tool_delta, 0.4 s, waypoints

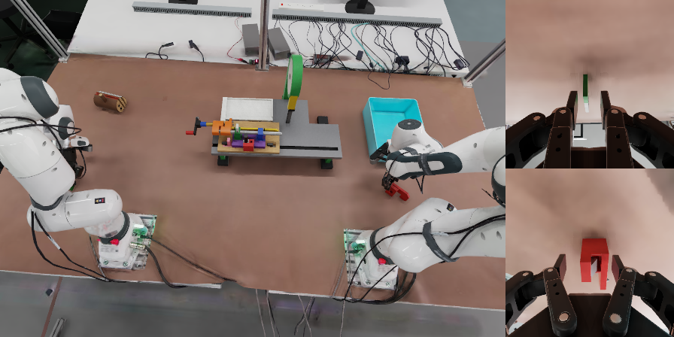R 623 1048 393, 24 93 -28, 75 0 66, 58. L -821 1077 407, -12 71 -70, 98 -1 -18, 26. Camera 1113, 1 91 41, 100 -1 0

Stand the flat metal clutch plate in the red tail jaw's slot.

R497506524498496498499 L505495515
